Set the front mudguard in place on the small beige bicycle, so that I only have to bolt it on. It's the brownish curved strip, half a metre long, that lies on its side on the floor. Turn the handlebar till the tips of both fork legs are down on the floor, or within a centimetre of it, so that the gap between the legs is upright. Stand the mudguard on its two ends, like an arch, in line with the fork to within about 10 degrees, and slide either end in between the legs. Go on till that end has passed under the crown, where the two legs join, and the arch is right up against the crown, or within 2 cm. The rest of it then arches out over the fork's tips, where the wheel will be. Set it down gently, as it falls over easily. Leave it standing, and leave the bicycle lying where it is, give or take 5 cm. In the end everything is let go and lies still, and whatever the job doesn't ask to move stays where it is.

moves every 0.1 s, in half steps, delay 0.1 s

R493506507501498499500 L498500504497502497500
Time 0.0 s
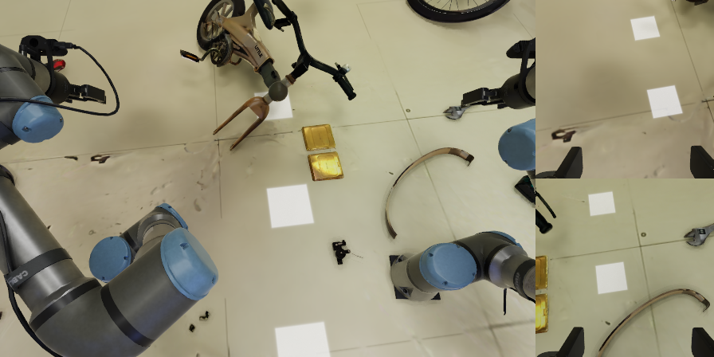C563 R633650377501589546600500498088 L378651385502588548600500496088

R485512516500496497500 L495498507497502494500
R479516521500494497500 L494496511496504493500
R480516523500494497500 L494496511498504491500
R480516520503494497500 L494496511496504493500
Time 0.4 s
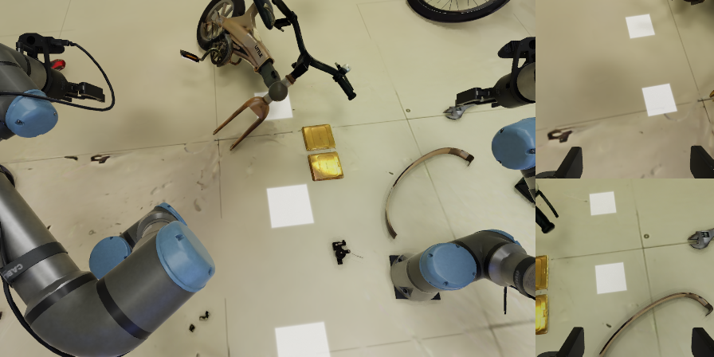C563 R630652380501588547600499501088 L377650386507588546600496494088

R480516520502494496500 L494496508496502493500
R482514519 L494496508496502493500
R483514520500496497500 L495498510496504493500
R482514522500496497500 L495498510497504494500
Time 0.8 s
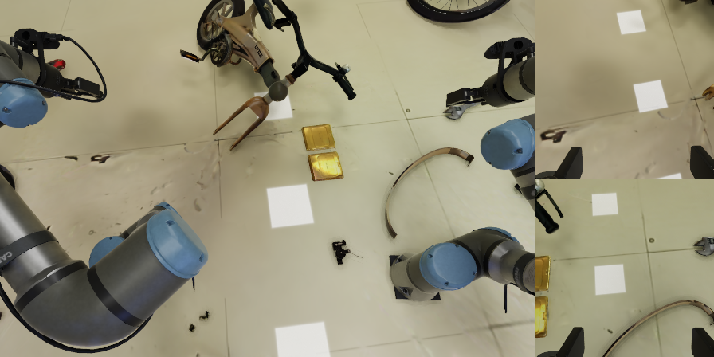C563 R627655384501588547600497503088 L376650388512589544599491492088

R479516521502494496500 L495498510497504494500
R479516521502494496500 L497496508498502491500
R480516520503494497500 L494496508498502491500
R480516520500494497500 L494496508496504493500
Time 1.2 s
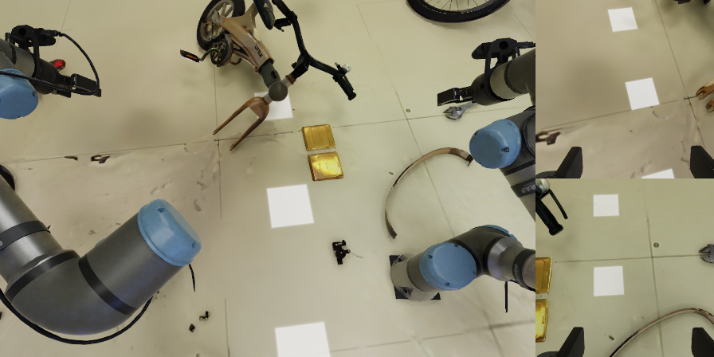C563 R624658388502587548600494507088 L376650389517589542599486491088

R479516521500494497500 L492496509497504494500
R479516521500494497500 L495496510496504493500
R480516523502494496500 L495496510496502493500
R480516520502496496500 L495498510496504493500
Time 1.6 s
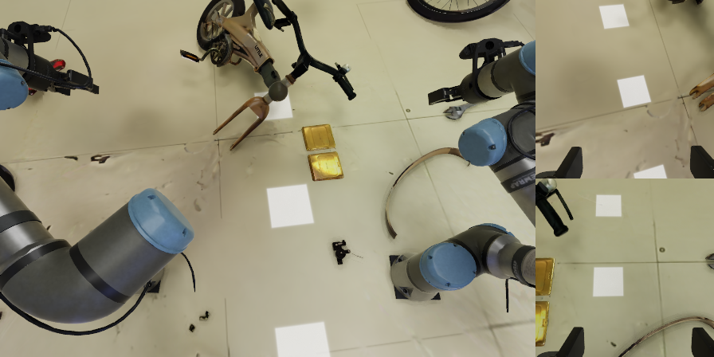C563 R620660391501587549599493510088 L375649391521589540598482489088

R480516520502496496500 L494498508497504494500
R480516520501494499500 L494496508497504494500
R480518523500494497500 L494496508496502493500
R479518521500494497500 L494496511498502491500
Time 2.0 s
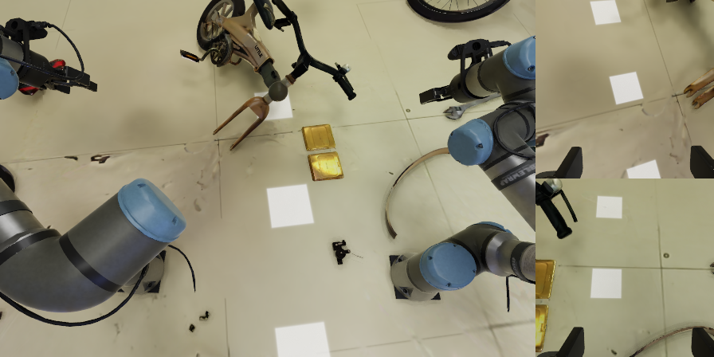C563 R616664395501587550599491514088 L374649392526589537597477487088

R479516521502496496500 L495498510498502491500
R480516520502494496500 L495496510497504494500
R479516521500494497500 L494496508497504494500
R480516520500494497500 L494496508497504494500
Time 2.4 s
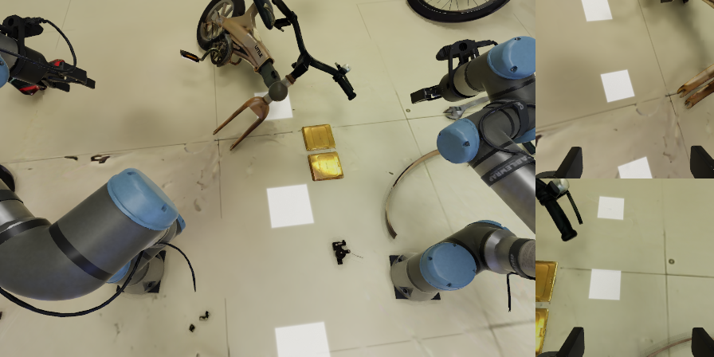C563 R613666399502587550598489516088 L373649394530589535595473486088

R479516521501494499500 L495496510496502493500
R479516521503494497500 L495496510496502493500
R479516521502494496500 L495496510496504493500
R480516520502494496500 L495498510498504491500
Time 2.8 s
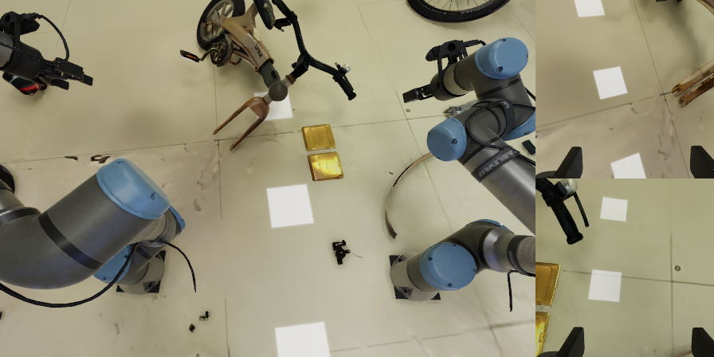C563 R609669403501586551597487520088 L372648395535588532594468485088

R480516520500494497500 L492498509496504493500
R480516520500494497500 L494496508496502493500
R479516521500494497500 L494496508497504494500
R477512523502494496500 L495496510497504494500
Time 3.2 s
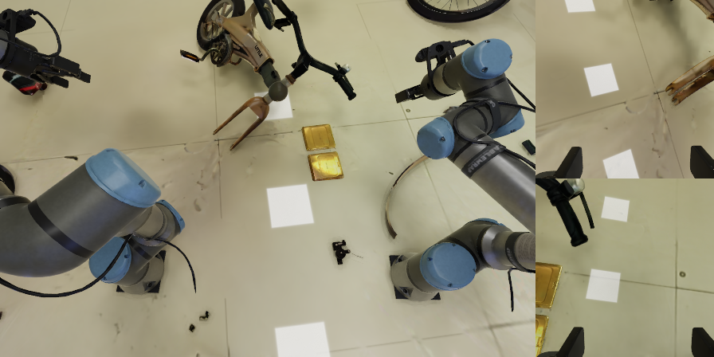C563 R606673407501586551596485524088 L371647397540587530592463484088

R480514523503496497500 L495498510497504494500
R479514521502496496500 L495496510496502493500
R479516521500494497500 L497498508498502491500
R479514521500494497500 L495496510498504491500
